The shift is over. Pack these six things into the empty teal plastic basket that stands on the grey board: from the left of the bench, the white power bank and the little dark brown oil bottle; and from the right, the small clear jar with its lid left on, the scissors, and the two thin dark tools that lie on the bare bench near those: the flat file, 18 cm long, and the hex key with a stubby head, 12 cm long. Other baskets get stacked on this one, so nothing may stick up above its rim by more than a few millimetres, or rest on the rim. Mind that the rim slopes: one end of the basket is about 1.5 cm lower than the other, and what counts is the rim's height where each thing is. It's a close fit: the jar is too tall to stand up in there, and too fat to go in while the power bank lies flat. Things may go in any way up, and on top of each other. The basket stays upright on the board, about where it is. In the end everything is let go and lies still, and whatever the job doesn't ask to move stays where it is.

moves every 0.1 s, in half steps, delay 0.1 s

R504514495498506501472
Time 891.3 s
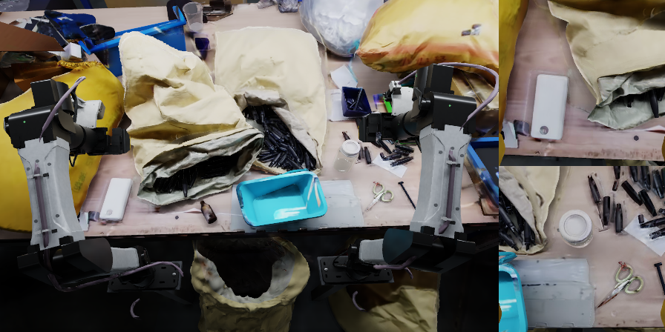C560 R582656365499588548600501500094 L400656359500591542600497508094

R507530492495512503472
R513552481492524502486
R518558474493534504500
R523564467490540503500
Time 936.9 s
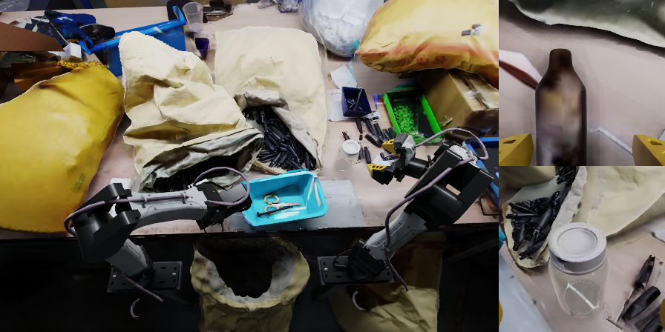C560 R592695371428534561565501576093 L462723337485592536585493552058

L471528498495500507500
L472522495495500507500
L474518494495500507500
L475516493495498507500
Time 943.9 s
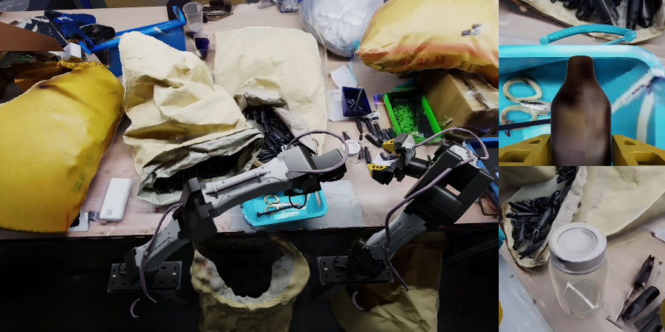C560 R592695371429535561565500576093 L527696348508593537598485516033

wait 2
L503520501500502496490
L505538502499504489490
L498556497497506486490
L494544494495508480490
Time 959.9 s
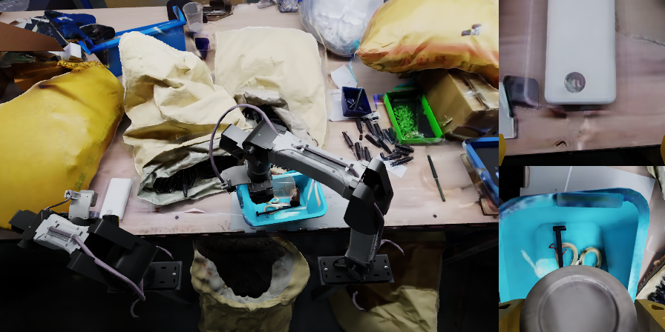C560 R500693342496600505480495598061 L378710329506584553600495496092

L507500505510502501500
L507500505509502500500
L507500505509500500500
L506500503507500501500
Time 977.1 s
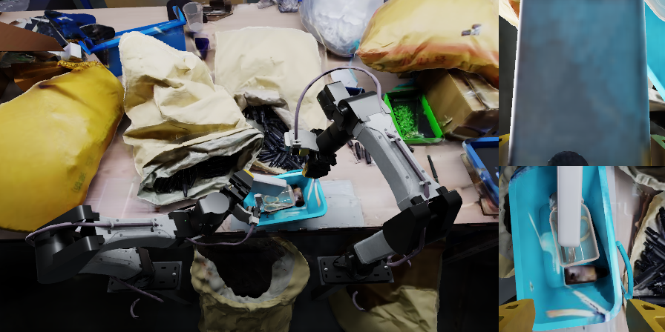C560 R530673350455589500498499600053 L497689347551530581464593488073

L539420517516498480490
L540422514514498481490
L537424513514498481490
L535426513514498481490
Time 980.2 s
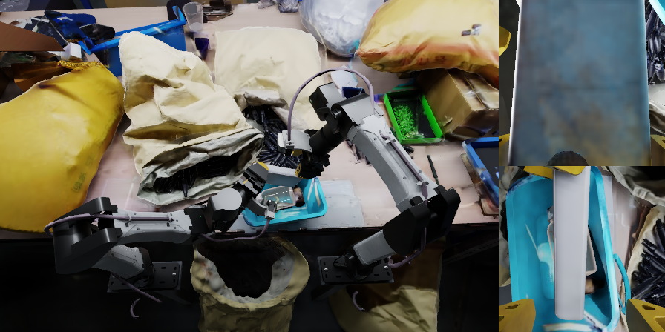C560 R525674350453588501498498600053 L506681349553520582471595495073

R470530487495506496500
R476526486495506496500
R484528488495506496500
R491528491497506495500
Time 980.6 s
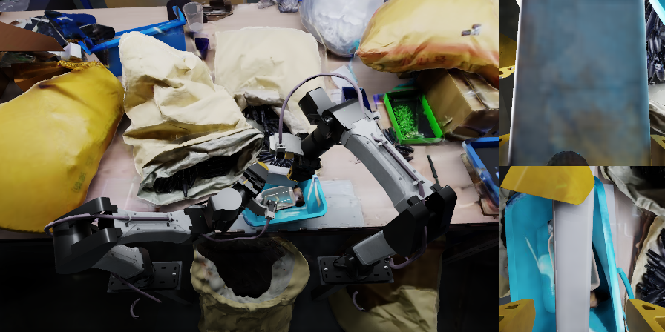C560 R520677349453588501499499600053 L506681349553520582471595495073

R492528493497506495500
R491526491497504495500
R491526491
R492526491
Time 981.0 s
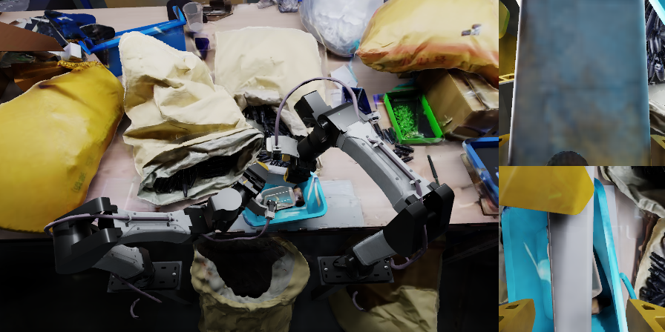C560 R518679349453588501500499600053 L506681349553520582471595495073

R496524493
R501520493
R501516493
R501514493
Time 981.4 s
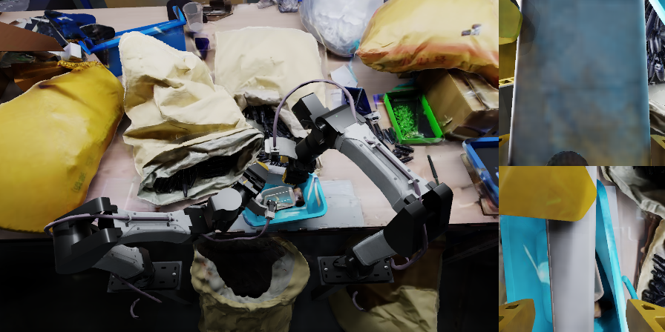C560 R518680349453588501501500600053 L506681349553520582471595495073

R501514493
R501514493
R502510495
R501504497
hold
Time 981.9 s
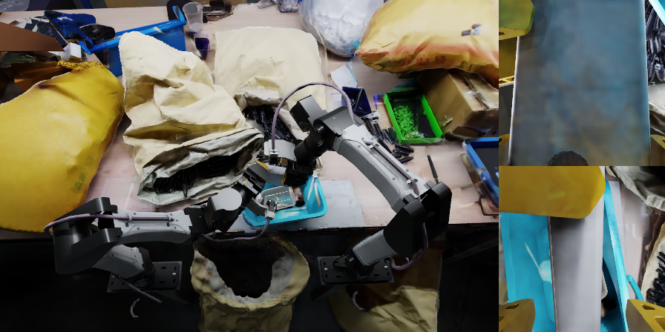C560 R518682348455589500501501600053 L506681349553520582471595495073

hold
hold
hold
R500498500503500501460
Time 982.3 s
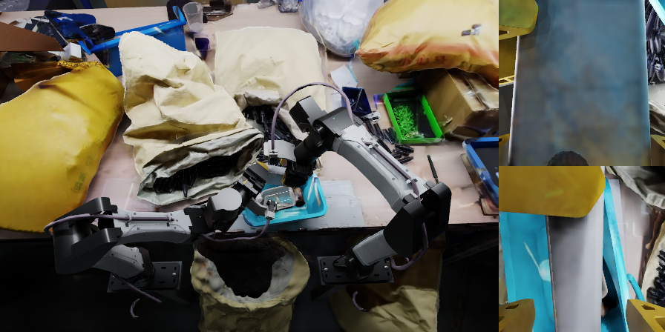C560 R518683348455589500502501600043 L506681349553520582471596495073

R500498500503500501460
R502496499501500502468
R502496499501500502476
R500496500501500502476
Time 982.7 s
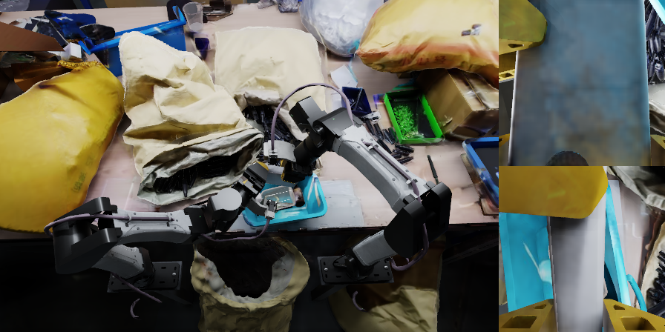C560 R518683348455589500502500600024 L506681349553520582471595495073

R500498500501500502476
hold
hold
hold
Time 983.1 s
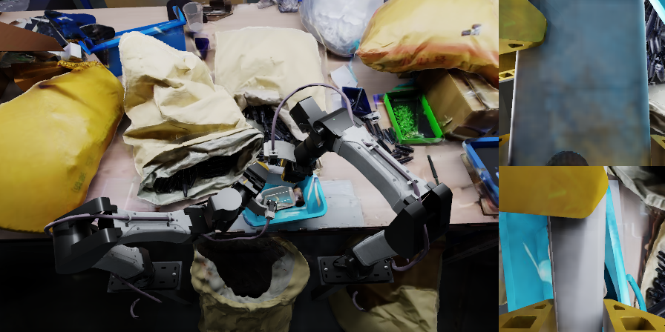C560 R518683348455589501502500600024 L506681349553520582471596495073

hold
L498500501500500500514
L498500501500500500511
L500502500500500500509
L499510498
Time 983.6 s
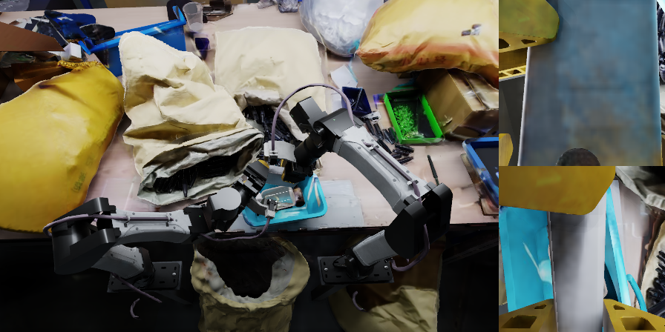C560 R518683348455589501502500600024 L506679349554519582473596496084

L499512498
L498512501
L481506483
L465500467
L443494452498498501500
R505502504 L430494445495496498500
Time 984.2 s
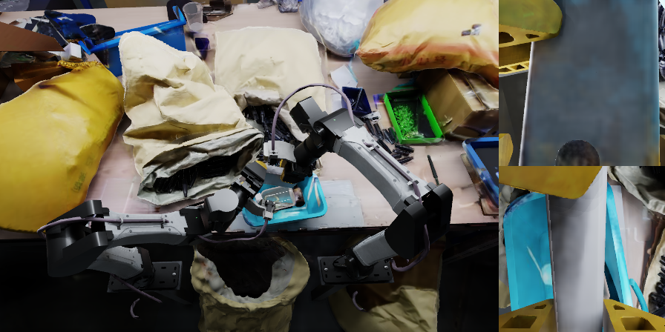C560 R517682347452588499500501600024 L502677346553519583473596496084

R508504507503502494490 L445504455495496498500
R507504508503502494490 L441510473484488493500
L431540488474482494500
R502504483496494497490 L426544495466476489500
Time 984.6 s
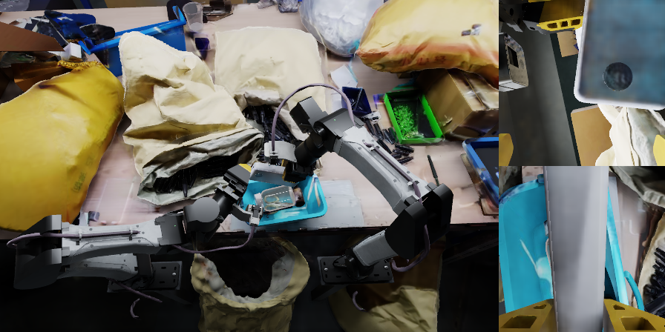C560 R519683349457590503502498600024 L493670340551518584481598491084

R507512468495488491490 L427536500465474483500
R518524451495482480490 L430534502464472481500
R523530439497476474490 L434522505466472476500
R522526442500476475490 L435510511466470471500
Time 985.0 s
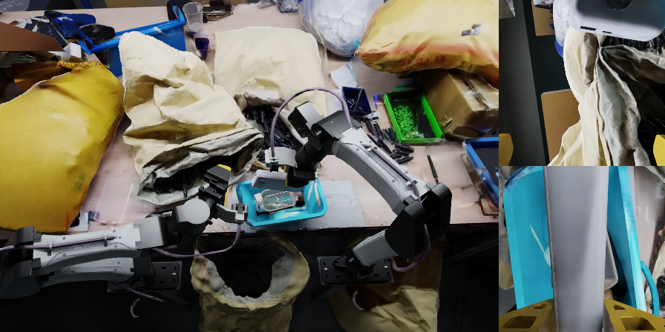C560 R521688342466594495496504600024 L481671340542528586492596473084

R523518451504478479490 L435506511466470468500
R514504472506484490490 L439508509466472471500
R509498483504490495490 L439510506466472471500
R502494492504494500490 L446512505466474471500
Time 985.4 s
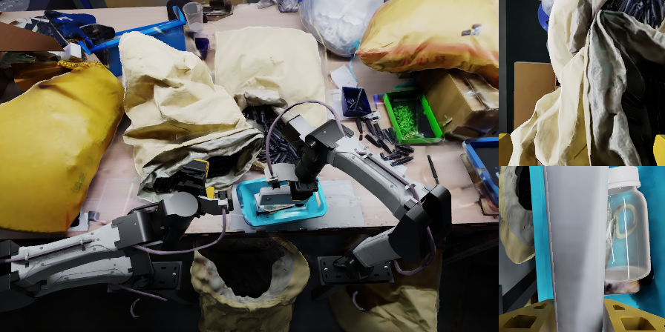C560 R524691337476597493489504599024 L468668343532536588512590459084

R501492493503494501490 L452514504466478473500
R500492491503494501490 L469518501472484479500
R498492492502494503490 L477520499475490484500
R498492492 L480524497476492490500
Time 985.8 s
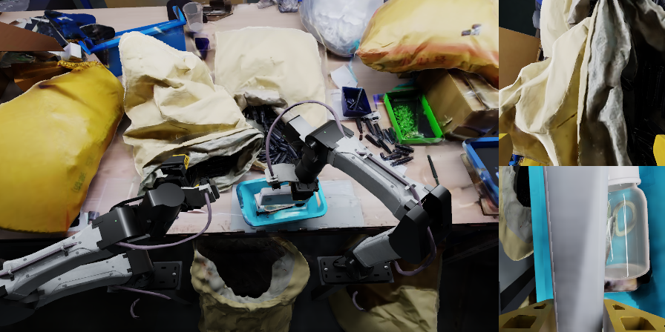C560 R524690337476597494487503599024 L459665345528541587531582452084

R499494494 L481526499477492492500
R499498494 L486526499479494496500
L490528499483498498500
L492528498483498498500
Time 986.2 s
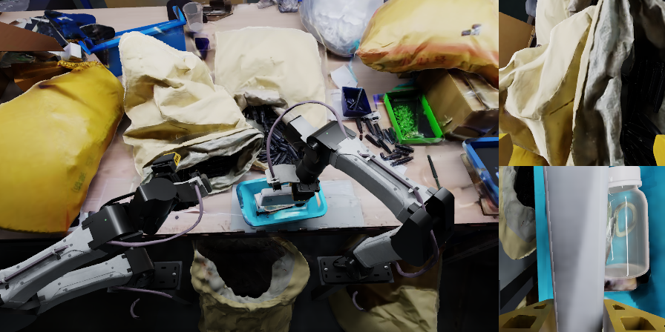C560 R525690336476597494486502599024 L455664345526544586540576449084

L491528496482498501500
L489528497482498501500
L490526499484498500500
L496528497486500503500
